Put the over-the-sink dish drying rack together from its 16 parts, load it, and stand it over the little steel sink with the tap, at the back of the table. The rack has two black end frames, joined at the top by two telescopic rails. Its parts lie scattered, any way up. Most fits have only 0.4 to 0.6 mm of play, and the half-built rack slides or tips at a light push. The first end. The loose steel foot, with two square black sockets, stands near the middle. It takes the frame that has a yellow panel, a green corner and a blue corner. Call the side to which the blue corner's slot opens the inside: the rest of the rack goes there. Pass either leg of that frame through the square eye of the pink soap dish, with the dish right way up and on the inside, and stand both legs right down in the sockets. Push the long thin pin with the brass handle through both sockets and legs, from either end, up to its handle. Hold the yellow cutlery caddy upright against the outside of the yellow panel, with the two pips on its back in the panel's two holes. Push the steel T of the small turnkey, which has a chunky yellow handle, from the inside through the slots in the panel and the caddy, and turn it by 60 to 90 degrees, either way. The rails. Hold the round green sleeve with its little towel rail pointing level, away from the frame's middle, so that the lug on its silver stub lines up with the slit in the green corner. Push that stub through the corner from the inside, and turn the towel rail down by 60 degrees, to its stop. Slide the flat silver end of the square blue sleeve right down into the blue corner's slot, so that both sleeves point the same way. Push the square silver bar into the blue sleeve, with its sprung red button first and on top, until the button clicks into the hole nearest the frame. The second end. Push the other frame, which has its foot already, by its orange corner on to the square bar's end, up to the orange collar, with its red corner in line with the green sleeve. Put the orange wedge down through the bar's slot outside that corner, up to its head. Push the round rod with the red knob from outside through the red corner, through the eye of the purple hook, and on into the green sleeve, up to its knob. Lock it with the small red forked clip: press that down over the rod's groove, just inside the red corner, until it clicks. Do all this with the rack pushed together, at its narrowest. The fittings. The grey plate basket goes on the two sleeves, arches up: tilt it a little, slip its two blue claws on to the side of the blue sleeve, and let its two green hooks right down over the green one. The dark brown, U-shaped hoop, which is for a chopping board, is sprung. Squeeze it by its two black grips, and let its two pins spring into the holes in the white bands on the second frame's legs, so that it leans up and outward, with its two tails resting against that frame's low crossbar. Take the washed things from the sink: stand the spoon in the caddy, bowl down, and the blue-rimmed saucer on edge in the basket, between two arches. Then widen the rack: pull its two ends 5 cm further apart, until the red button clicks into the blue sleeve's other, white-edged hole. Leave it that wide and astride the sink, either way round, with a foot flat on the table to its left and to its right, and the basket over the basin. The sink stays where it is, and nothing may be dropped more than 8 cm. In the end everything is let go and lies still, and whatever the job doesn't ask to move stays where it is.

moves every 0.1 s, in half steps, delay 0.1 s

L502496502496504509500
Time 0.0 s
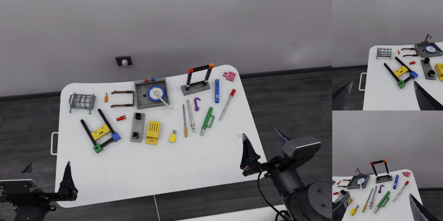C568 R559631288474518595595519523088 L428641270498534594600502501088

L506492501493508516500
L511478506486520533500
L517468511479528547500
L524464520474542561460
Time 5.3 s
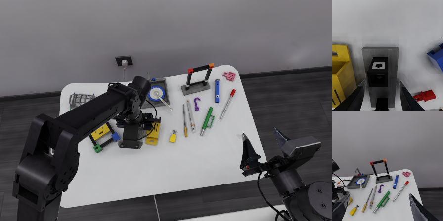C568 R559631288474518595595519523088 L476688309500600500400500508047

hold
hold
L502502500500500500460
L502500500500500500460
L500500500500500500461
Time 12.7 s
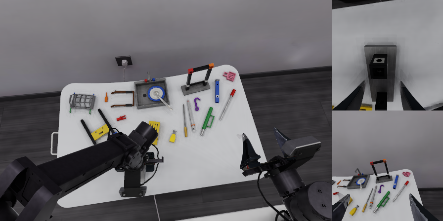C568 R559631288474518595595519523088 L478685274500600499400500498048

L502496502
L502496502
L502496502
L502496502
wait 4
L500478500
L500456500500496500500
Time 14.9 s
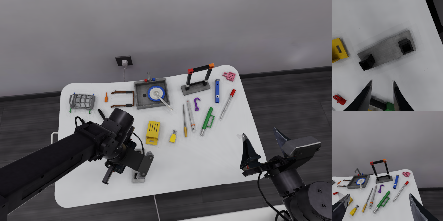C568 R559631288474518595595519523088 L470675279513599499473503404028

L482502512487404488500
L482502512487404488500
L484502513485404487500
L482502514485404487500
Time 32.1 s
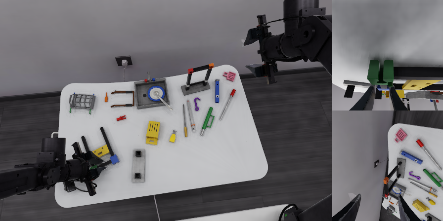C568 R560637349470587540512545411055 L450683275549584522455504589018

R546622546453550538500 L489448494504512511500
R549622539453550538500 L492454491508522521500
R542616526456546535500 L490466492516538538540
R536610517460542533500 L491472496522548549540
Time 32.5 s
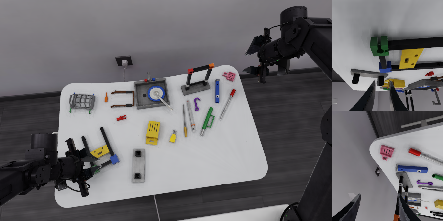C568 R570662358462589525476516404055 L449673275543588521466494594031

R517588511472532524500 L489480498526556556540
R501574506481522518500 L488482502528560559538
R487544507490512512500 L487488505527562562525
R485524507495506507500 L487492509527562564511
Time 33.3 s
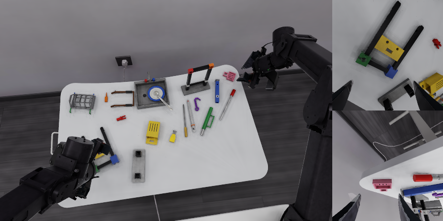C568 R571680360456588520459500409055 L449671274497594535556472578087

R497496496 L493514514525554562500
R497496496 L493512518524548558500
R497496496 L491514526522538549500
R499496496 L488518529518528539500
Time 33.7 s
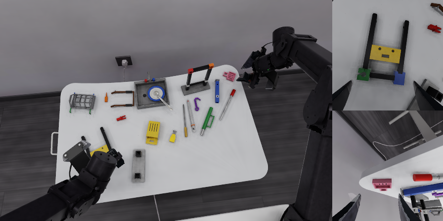C568 R571680360455587519459499409055 L450676275481585549585489552087

R500496498 L486516529515516525500
L487512527511508514500
L490502520507502507500
L493496514507500505500
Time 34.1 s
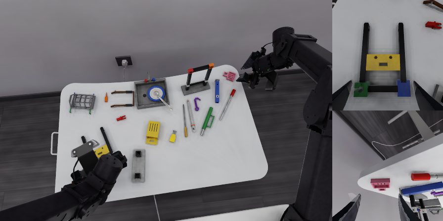C568 R571680359455587519459498409055 L448679278477581555589495544087

L495494507505498505500
L493494506505498505500
L493494506503498505500
L493494506
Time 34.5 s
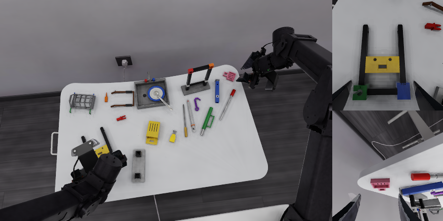C568 R571680359455587519459498409055 L448679279477580555590495544087

L495494505
L495496503
L498498500
hold
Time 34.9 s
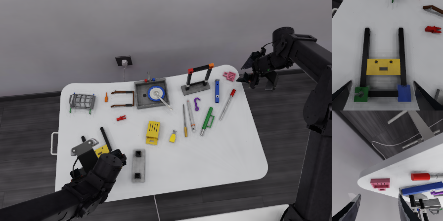C568 R571680359455587519459498409055 L448679279475579556589496545087

hold
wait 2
R493510504502498502500 L496510509
R486518509 L493520518
R482524510 L494524522
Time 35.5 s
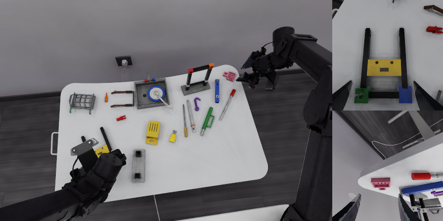C568 R570679360454587520459499409055 L446680280474579556589497545087

R481530506 L498522519
R484528503500500500500 L501516514501502496500
R491524504 L502514512
R493524504 L502514512
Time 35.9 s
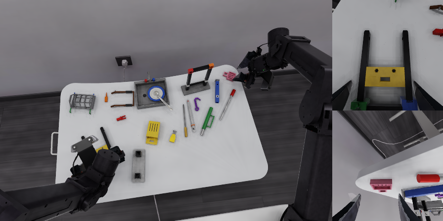C568 R568682362454586521459501409055 L445684283474579556589497546087

R492528500 L502514510
R491530498 L502514510
R492526500 L502514510
R494524499 L504510507
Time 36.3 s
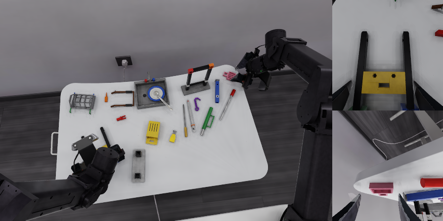C568 R566684362454586521459500409055 L444686285474579556589497546087

R498520498 L505506505
R500516498 L504504501
R500514498 L504504499
R500514498 L504504499
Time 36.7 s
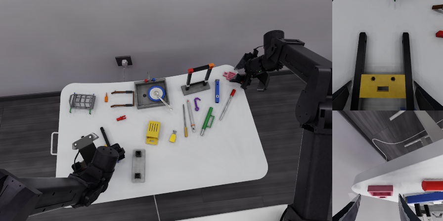C568 R566685362454586521459500409055 L445686285474579556589496546087

R500514498498500498460 L504504499
R500510498498500498460 L504502499
R500506498500500498460
R502504498500500498466
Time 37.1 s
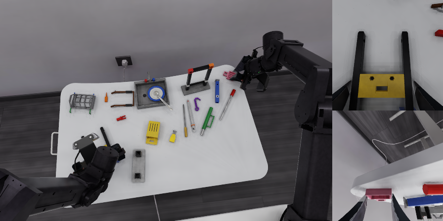C568 R566686362454586521459500409035 L445686285476579556589496545087

R502504498500500498466
R502504498500500498466
R502504498 L500500500500500500460
L500500500500500500460
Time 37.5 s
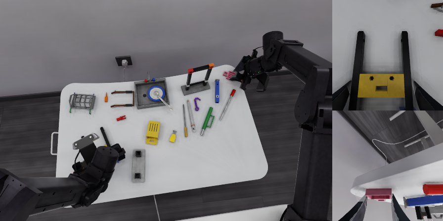C568 R566686362454586521459500409035 L445687285476579556589496545082

L500500500500500500460
L500500500500500500460
L500500500500500500460
hold
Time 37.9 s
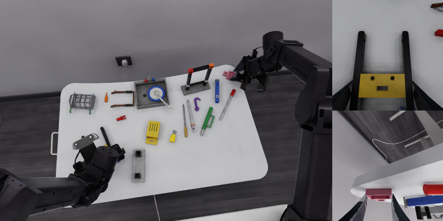C568 R566686362454586521459500409035 L445687285476579556589496545082

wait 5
R500488500 L500492500
R502474500 L500484500
R499446496 L498472500
R498416498 L498462502
R481408488505496503490 L498466502
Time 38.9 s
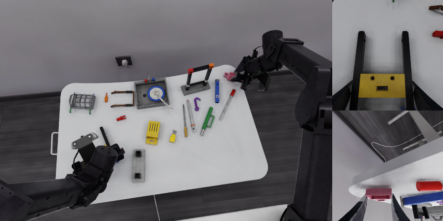C568 R566682360457588518459498409035 L445683285476579556589496545082

R466416472504492501490 L498472502
R444446434500484498490 L498484500
R430466406499480496490 L498490502
R415474395501478496490 L499494504
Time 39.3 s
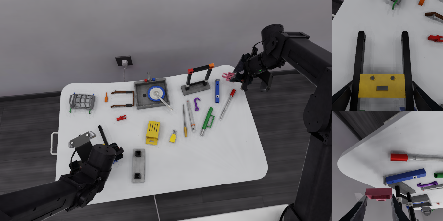C568 R558673347460591512467497406035 L445680285476580555589496545082

R408472398504478499490 L501494504
R395468407503480504490 L509490506500496492490
R389468415502482508490 L516486509499494484490
R380466424500484512490 L532476508493486465490
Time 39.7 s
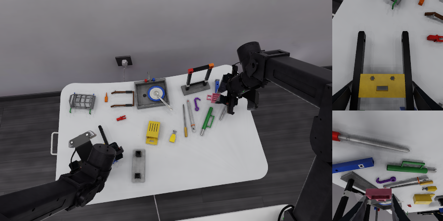C568 R539671326462592504481497402035 L446679285479581555589493545082

R377466427499484515490 L544468503486480452490
R375462426497484517490 L556452495477474437490
R372460422494486520490 L564442485469470429490
R372462414494486520490 L566436472462466426490
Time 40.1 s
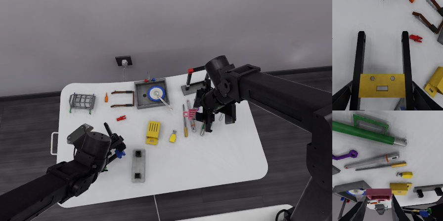C568 R517667310458591497494494400035 L456670286503590543574469560082

R373466408491486518490 L564434464458464427490
R381476408495488517490 L561436459453462430490
R390486410499492516490 L561438459451462430490
R404508430507498515490 L560444463449462431490
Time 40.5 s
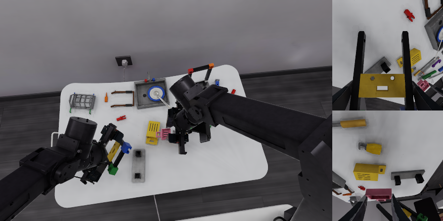C568 R497666291454588491504491400035 L466659280534591524541463583082

R412526451515504513490 L559448468448464433490
R436540476513508512490 L554454475449468439490
R452548487508508511490 L549460478450472443490
R474534501504504509490 L540474484455478452490
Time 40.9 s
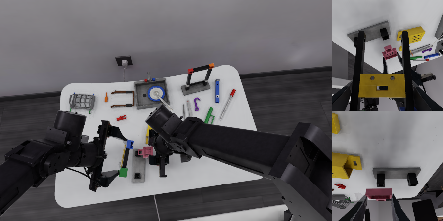C568 R486675283452588498502499400035 L474652276562578509510481598082

R480518504502502510490 L532482487461482459490
R483500508500500510490 L523498493474488471490
R489496504498500509490 L517512494483492477490
R494496501 L513518495491496486490
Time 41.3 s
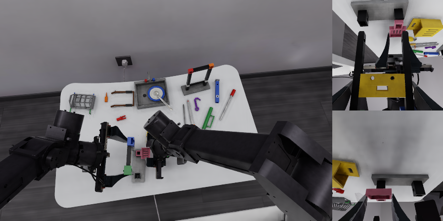C568 R484678283450587501502502400035 L478653275573568503499498600082

R494496501 L510512498496500489490
R494496501 L508500500498502490490
R494496501 L507494496498502492490
R496496501 L509490496498502492490
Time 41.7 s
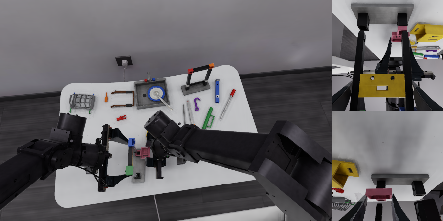C568 R484678283449586500502501400035 L478656275574567503497499600082

R496496501 L509490496498502492490
R496496501 L507490496498502492490
R496496501 L507490496498502492490
R496496501 L505492497
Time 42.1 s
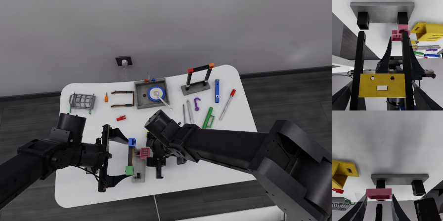C568 R484678283449586499502500400035 L479655275576565502498499600082

R496496501 L504496497
hold
hold
hold
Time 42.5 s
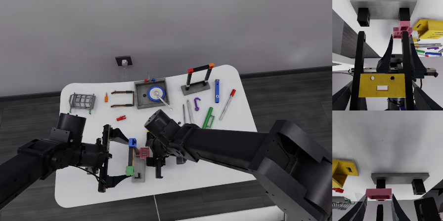C568 R484678284448586499502500400035 L479655274577564502498500600082

R500500500500500498490 L500504500
R500500502 L500510500
L500512500
L500512500
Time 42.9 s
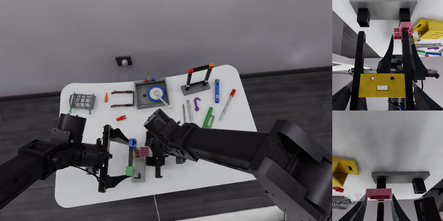C568 R483677284448586499502500400035 L479656274577564501498500600082

L500510502
L500508502
L500512500
L500516500
